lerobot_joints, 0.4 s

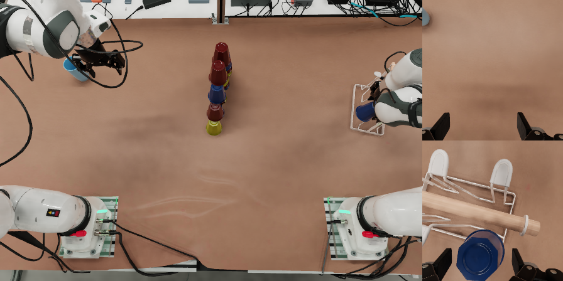R joints 12 -14 -19 -158 -27 147 105, 394 -593 138, 5 -19 -98, -100 0 -5, 80. L joints -7 -13 -7 -130 -2 115 -21, 455 397 299, 0 1 -100, 10 -100 -1, 88. Camera -52 24 1048, 33 2 -94, 0 -100 -2
{"right_j1.pos": 11.8, "right_j2.pos": -14.2, "right_j3.pos": -18.8, "right_j4.pos": -158.1, "right_j5.pos": -27.2, "right_j6.pos": 146.6, "right_j7.pos": 105.2, "right_grip.pos": 91, "left_j1.pos": -7.5, "left_j2.pos": -13.5, "left_j3.pos": -7.2, "left_j4.pos": -129.6, "left_j5.pos": -1.9, "left_j6.pos": 114.7, "left_j7.pos": -20.8, "left_grip.pos": 100}

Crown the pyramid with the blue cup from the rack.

{"right_j1.pos": 11.8, "right_j2.pos": -14.2, "right_j3.pos": -18.8, "right_j4.pos": -158.1, "right_j5.pos": -27.2, "right_j6.pos": 146.6, "right_j7.pos": 105.2, "right_grip.pos": 20, "left_j1.pos": -7.5, "left_j2.pos": -13.5, "left_j3.pos": -7.2, "left_j4.pos": -129.6, "left_j5.pos": -1.9, "left_j6.pos": 114.7, "left_j7.pos": -20.8, "left_grip.pos": 100}
